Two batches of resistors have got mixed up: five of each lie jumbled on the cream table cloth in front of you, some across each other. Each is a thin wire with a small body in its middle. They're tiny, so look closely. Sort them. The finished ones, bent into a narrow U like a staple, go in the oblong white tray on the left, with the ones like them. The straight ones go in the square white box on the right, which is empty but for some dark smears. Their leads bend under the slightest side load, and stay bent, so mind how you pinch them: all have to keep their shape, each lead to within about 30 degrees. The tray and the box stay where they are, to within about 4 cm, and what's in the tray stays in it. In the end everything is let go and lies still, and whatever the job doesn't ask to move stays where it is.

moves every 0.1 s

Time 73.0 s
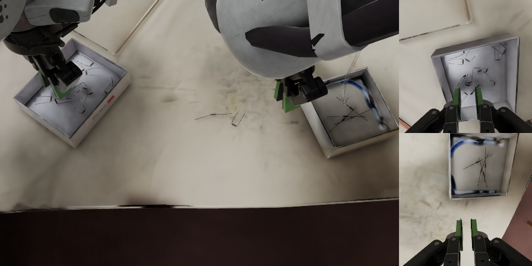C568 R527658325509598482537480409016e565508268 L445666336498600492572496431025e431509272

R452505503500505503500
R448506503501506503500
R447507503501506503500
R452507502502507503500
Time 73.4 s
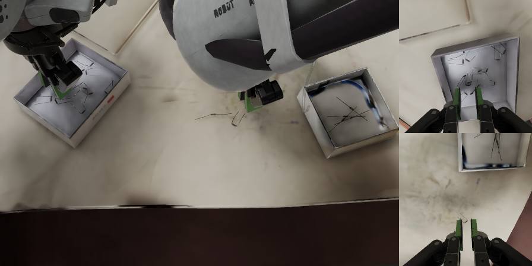C568 R514660326508599486534484407016e561510272 L445666336498600492572496431025e431509272

R457508502502507503500
R467510502502506503500
R475511502502506503500
R482512502503506503500
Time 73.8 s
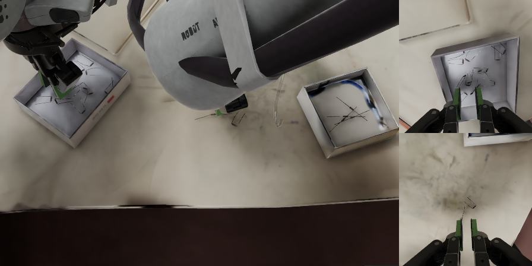C568 R505663326505599489528488405016e556512276 L445666336498600492572496431025e431509272

R487513501503506502500
R491512501504506502500
R495511500504505501500
R498510499504505501500
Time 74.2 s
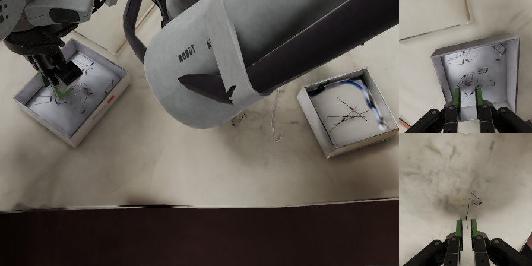C568 R502667327503600493523493403016e554513279 L445666336498600492572496431025e431509272

R500508499504505501500
R502506499504505501500
R502505499505505502500
R502504499504504501500
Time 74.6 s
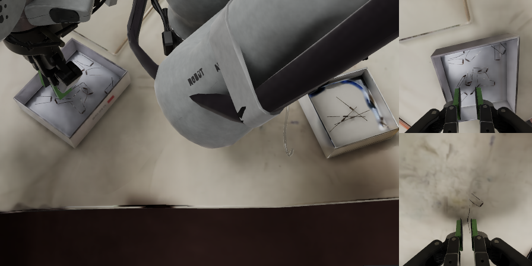C568 R502669327501600497518497402016e553514280 L445666336498600492572496431025e431509272

R502503498504504501500
R502503498502503501500
R502502499
R502502499
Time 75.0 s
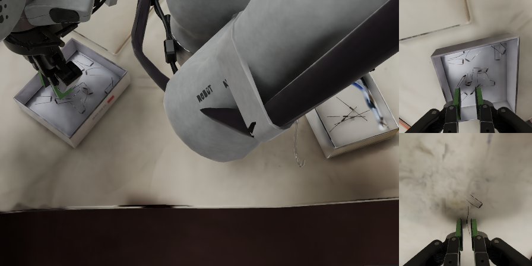C568 R502671327500600500516500401016e552514280 L445666336498600492572496431025e431509272

R502502500
R502502500
R502501500
R502501500
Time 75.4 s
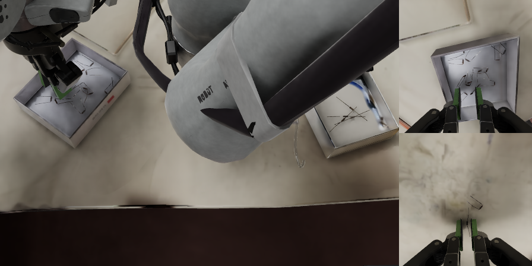C568 R502671327500600500515500401016e552515280 L445666336498600492572496431025e431509272

R501501500
hold
R501501499
hold
R501501499
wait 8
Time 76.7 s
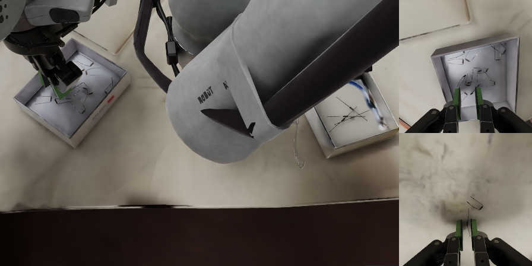C568 R502672327500600500515500401015e551515281 L445666336498600492572496431025e431509272

R501500500500500500485
R500500500500500500485
R500500500500500500485
hold
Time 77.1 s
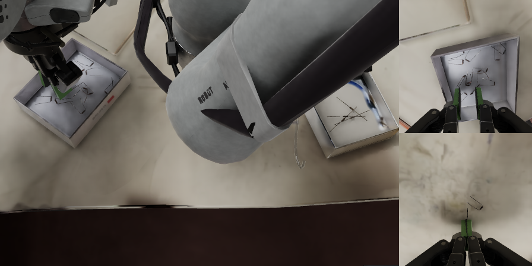C568 R502672327500600500515500401001e552515280 L446666336498600492572496431025e431509272

R501494500
R501489500
R505477499
R508466499
R522461498500499500500
R536460497499498500500
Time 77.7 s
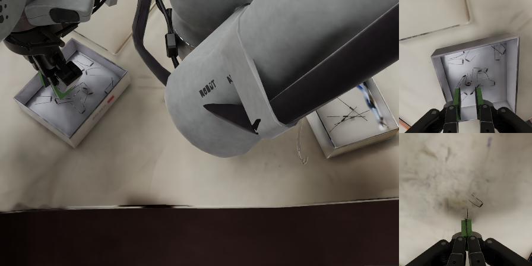C568 R503667327501600500515500401001e554513277 L446666336498600492572496431025e431509272

R540466495
R547473494497497500500
R549478493497497500500
R551481493496496500500
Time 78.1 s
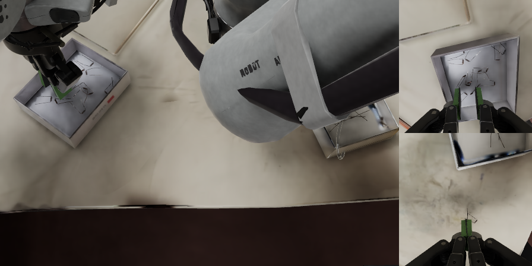C568 R516662327502600499517499402001e562509270 L446666336498600492572496431025e431509272

R538484494497497501500
R538485494496497501500
R540486493496496501500
R539487493496496502500
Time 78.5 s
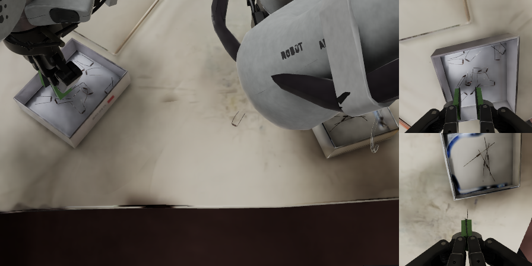C568 R526661327504600497520496402001e566508267 L446666336498600492572496431025e431509272

R540487494496495502500
R540487494496495502500
R536487494495495502500
R533488494495494501500
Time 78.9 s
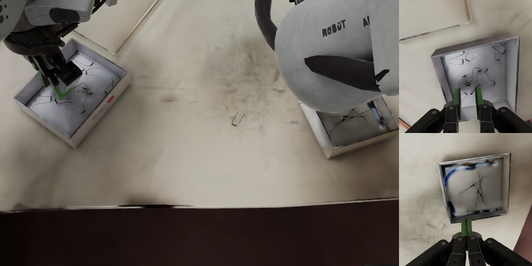C568 R539660327505600492524491403001e570507264 L446666336498600492572496431025e431509272

R528488495495494501500
R524489495495493501500
R521492496496493501500
R518494497496493501500
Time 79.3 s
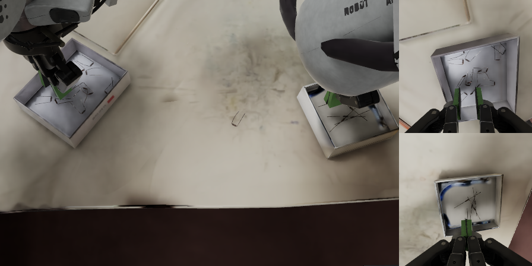C568 R545660326505599488529487405001e572507264 L446666336498600492572496431025e431509272

R515497498496492501500
R512500498495492500500
R509502499495492500500
R507505500494492500500
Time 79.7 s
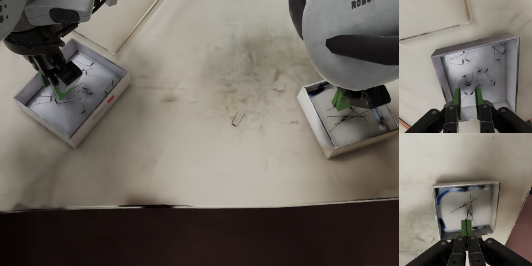C568 R547661325506599485534484407001e572507265 L446666336498600492572496431025e431509272

R506506502494493500500
R505507503494494500500
R504506505495495500500
R503506506496496500500
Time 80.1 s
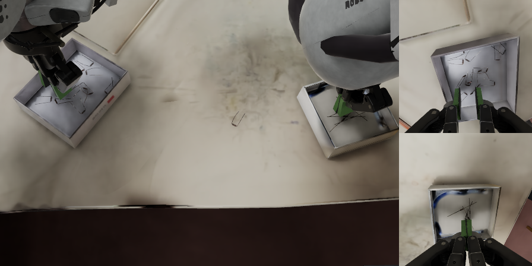C568 R548663324507598483537481409001e571507267 L446666336498600492572496431025e431509272

R502503506497497501500
R502501506498498501500
R501499506
R501498506
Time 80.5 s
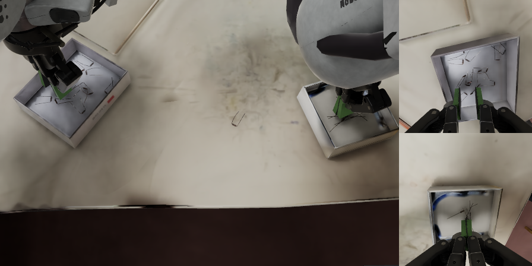C568 R548665324508598481538480410001e570508269 L446666336498600492572496431025e431509272

R501498506
R501498506
R501498505
R501499502
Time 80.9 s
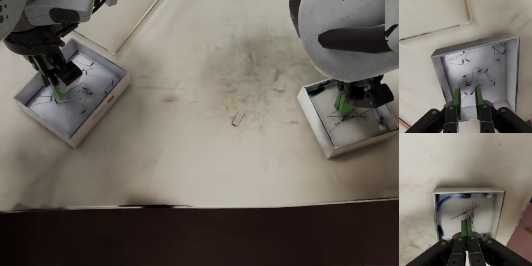C568 R549664326508598482539480410001e570508270 L446666336498600492572496431025e431509272

hold
R498500498
R497500498
R496500498
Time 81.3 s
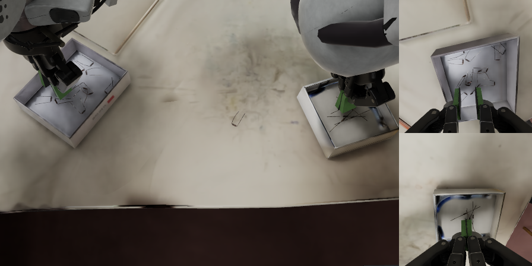C568 R549664326508598481540479411001e570508270 L446666336498600492572496431025e431509272

R498500499
R499499499
hold
hold
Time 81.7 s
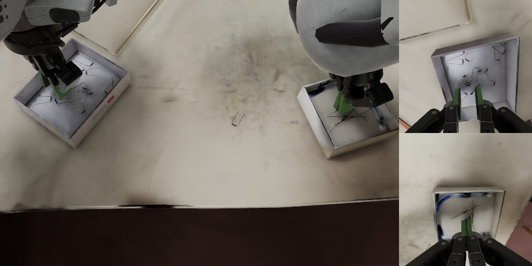C568 R549664325507598480539479410001e570508270 L446666336498600492572496431025e430509272

R500499500500500500514 L501494500
R500499500500500500512 L501488500
R500499500500500500511 L512482498
L523478496
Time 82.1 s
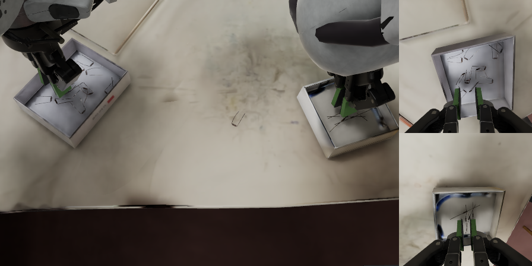C568 R549664326507598480539479410013e570508270 L447663335498600492572495430025e430508269

R500496500 L536482493
R500492500 L545487490501498500500
R500490500 L545492490501497501500
R501484500 L546496490500496501500
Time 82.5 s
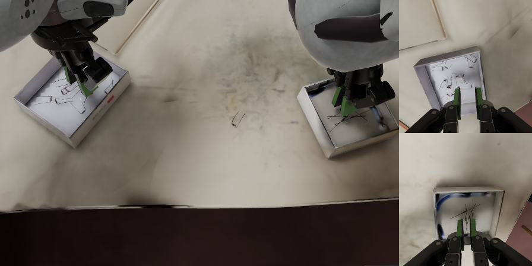C568 R549664326508598479539478411013e570508270 L458659332498600493572496430025e431507264

R503479499 L546498491500495501500
R504474499 L548498492500495500500
R504476499 L539499495500496500500
R507474499 L540502495500496500500
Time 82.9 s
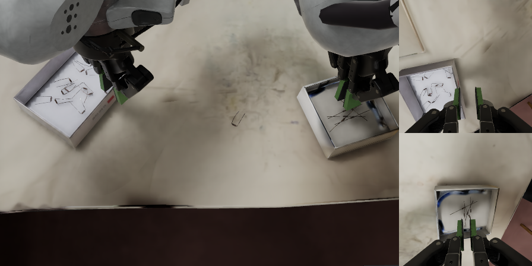C568 R549659326507597478539477411013e572507266 L470657329499600494573497432025e434507263

R511472498 L543504495500495500500
R515470497501499500500 L549506494500495500500
R514475498 L543508496499496500500
R514476499501499500540 L545511496499496500500
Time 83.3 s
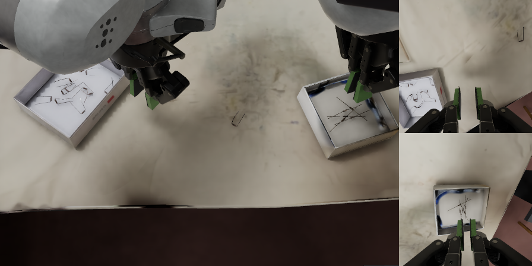C568 R551653326506597477539477411013e575506260 L481656327499600496575498434025e436507263

R515478499501499499540 L547513496499495500500
R516479499500499499540 L551514495499495500500
R516480500501499499535 L555514494499495500500
R516481501501499499522 L557515495500495500500
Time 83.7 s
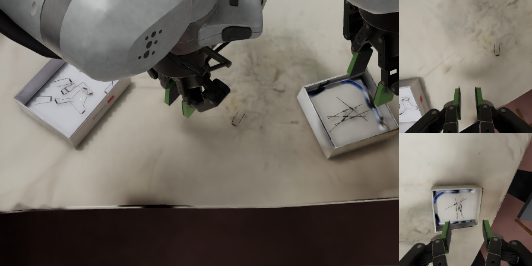C568 R553648325505597475539475411056e577506256 L493657324499600495578498437025e439508266

R513485500501499499509 L551516497500494500500
R511489500 L546516498501494501500
R509493500502499498500 L537519500501494500500
R508495500502499498500 L531522502501494500500
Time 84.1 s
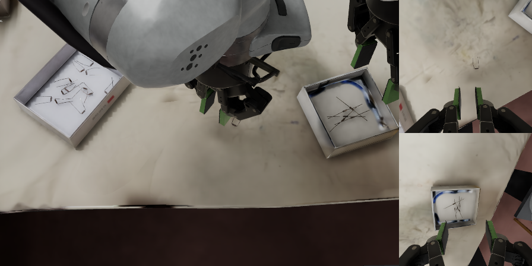C568 R554646325504597475539475411061e578506254 L504659322499600496581498441025e444510270

R508495500502499498500 L523524503501495500500
R508495500502499498500 L518525504502495500500
R505496499 L515525504502495500500
R502498498 L513524505502494499500
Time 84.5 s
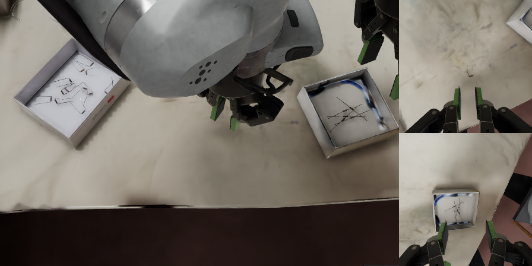C568 R556645326506597476540476412061e579506252 L507663321499600497584499445025e446512274

R500500497 L511522505501494499500
R499502497 L510520505502494499500
R499502498 L509518505502494500500
R498502500 L509517505502494500500
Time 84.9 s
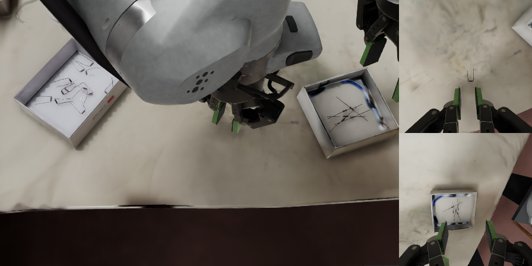C568 R557645325506597476540476412061e579506251 L508666321499600498586500449025e448513276

R498501501 L509516504502495499500
R498501501 L509516504501496499500
R499501502 L508515504
R499501502 L507515503
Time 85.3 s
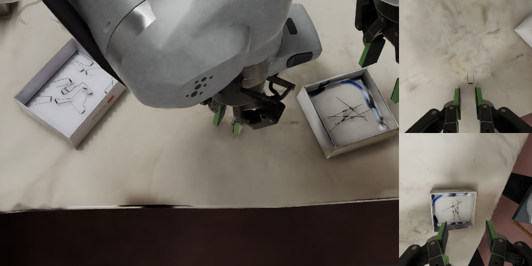C568 R556645325506597476539476411061e579506251 L508667322500600499588500453025e449514277

R500501502 L507514504
L508514504
L508514503
L508514503
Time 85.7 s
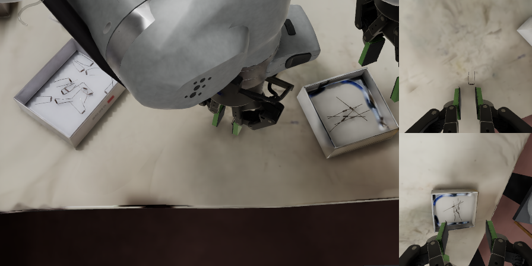C568 R556645326506597477539476411061e579506251 L508668322500600499588500453025e449514278

L508514503
L508513503
L508513503
L508513504
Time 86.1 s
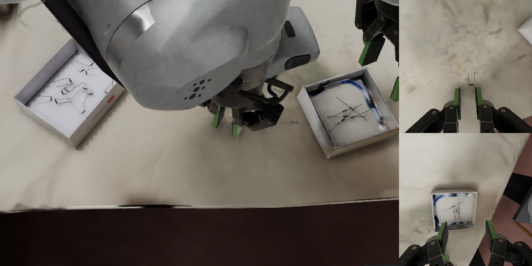C568 R556645326506597477539476411061e579506251 L508668322500600499588500453025e450514278

L508513504
L508512503
L506510502
L504506501
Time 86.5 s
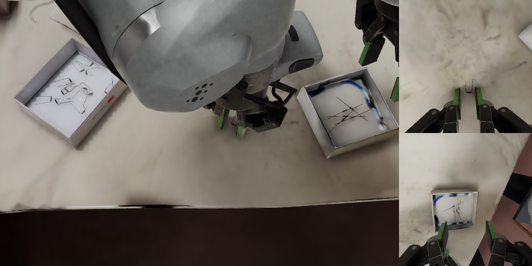C568 R556645325506597477539476411061e579506251 L509672322500600500589500454025e452516281

L502501501
hold
hold
hold
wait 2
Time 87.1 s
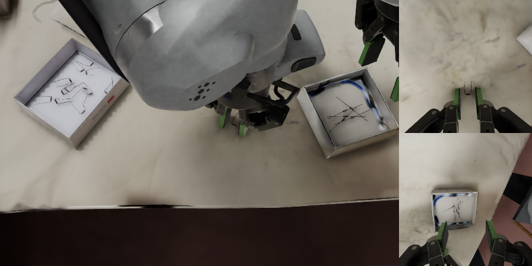C568 R556645325506597477539476411061e579506251 L510672323500600500589500454025e452516282

L499501500500500500475
L500501500500500500475
L500501500500500500475
L500501500500500500490
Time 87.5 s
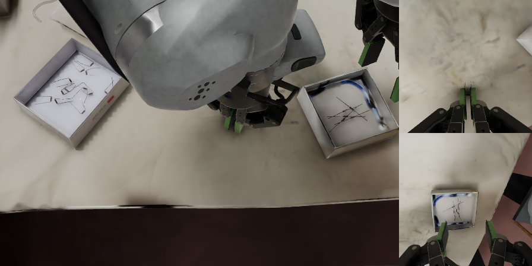C568 R556645325506597477539476411061e579506251 L510671323500600500589500454009e451516281

L499495499500500500491
L498488498500500500491
L494476499500500500491
L489464499
L475461500
L461461501499499500491
L454467500
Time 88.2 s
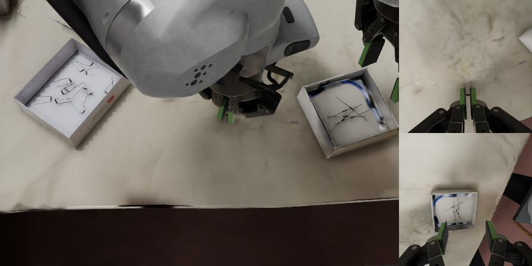C568 R556645325506597477539476411061e579506252 L506666325500600499589500455009e448513277

L447473498499499501491
L445478497498498501491
L443481497498498501491
L454483497
